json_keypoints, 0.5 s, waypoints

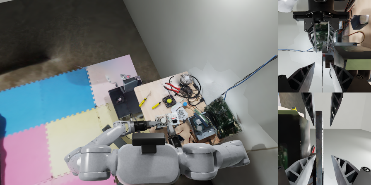R 231 -170 153, 97 23 1, -1 -1 100, 30. L 245 -100 150, 14 -99 0, 0 0 -100, 29. Camera -20 43 1268, 40 -2 -92, -2 -100 2
{"right": {"points": [114.2, -197.9, 152.0, 231.2, -170.2, 128.2, 230.9, -170.6, 177.8]}, "left": {"points": [228.0, 18.4, 150.2, 245.2, -100.4, 125.6, 245.2, -100.4, 174.7]}}

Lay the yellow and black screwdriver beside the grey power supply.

{"right": {"points": [89.0, -204.2, 152.5, 205.8, -176.9, 127.4, 205.8, -177.0, 177.7]}, "left": {"points": [224.1, 41.5, 152.7, 241.3, -77.2, 127.4, 241.3, -77.3, 177.6]}}
